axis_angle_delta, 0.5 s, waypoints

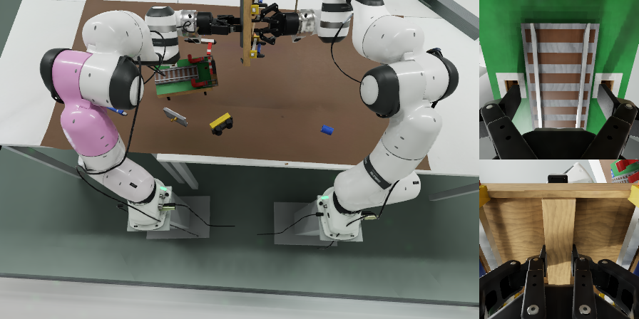R 546 5 281, -18 98 7, -50 -3 -87, 29. L 546 35 283, -3 -100 7, 87 -6 -50, 87. Camera -195 18 1042, 30 1 -95, 5 -100 1

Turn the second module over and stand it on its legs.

right position: 0.0 0.0 0.0; rotation: 0.20 -0.98 -0.07 0.1; gripper: 0.0
left position: 0.0 0.0 0.2; rotation: -0.85 -0.52 -0.02 0.1; gripper: 4.7
